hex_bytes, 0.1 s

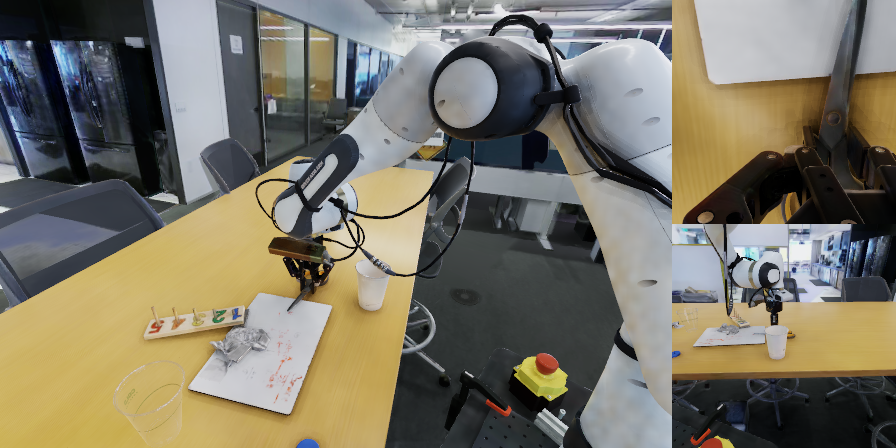R -55 531 727, 0 100 -1, -95 0 31, 28. Camera 547, 1 42 91, 100 -3 0

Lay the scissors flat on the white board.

8067F97A6800800800FED
